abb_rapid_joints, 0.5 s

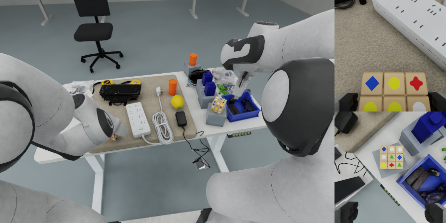R joints -15 -14 -4 -136 -1 122 -23, 436 -397 239, 0 0 -100, 77 -64 1, 77. L joints -24 -9 11 -164 -36 173 98, 403 195 87, 30 -17 -94, -50 -87 0, 76. Camera -119 -2 728, 69 -8 -72, -12 -99 0
T_ROB_R: MoveAbsJ [-14.9,-14.3,-3.9,-136.3,-1.1,122.1,-23.0], vmax, fine, tool0;
T_ROB_R: g_MoveTo 76.6;
T_ROB_L: MoveAbsJ [-23.5,-9.2,11.5,-164.0,-35.8,172.8,98.0], vmax, fine, tool0;
T_ROB_L: g_MoveTo 75.6;

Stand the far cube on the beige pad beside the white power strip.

T_ROB_R: g_MoveTo 78.0;
T_ROB_L: MoveAbsJ [-9.8,-21.6,2.4,-163.2,-15.8,157.5,81.5], vmax, fine, tool0;
T_ROB_L: g_MoveTo 78.0;
